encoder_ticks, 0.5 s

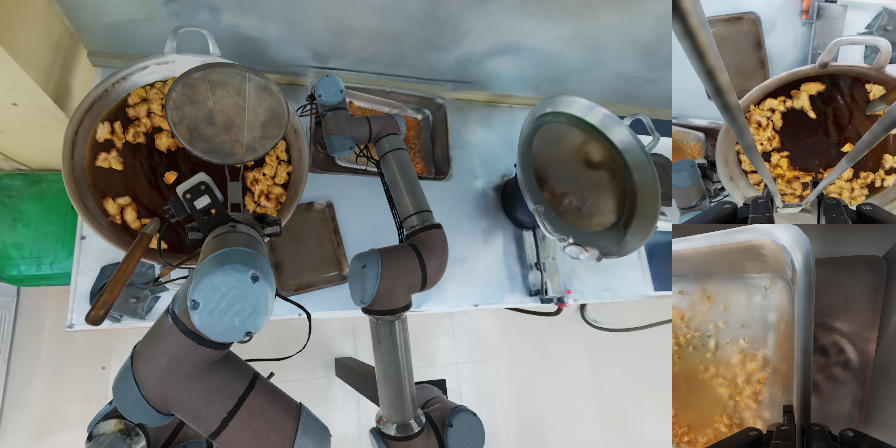R joints 100 -19 31 -110 -108 10, 895 -93 89, 18 -28 -94, 4 96 -28, 5. L joints 51 -111 98 -98 -72 -40, 459 212 564, 48 2 -88, -8 100 -2, 29. Camera 303 194 1183, 22 -23 -95, -5 -97 23
3184,1836,2400,801,824,2165,5,2626,786,3160,932,1233,1596,29

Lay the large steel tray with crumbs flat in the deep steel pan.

3172,1838,2442,741,878,2161,0,2626,786,3160,932,1233,1596,0
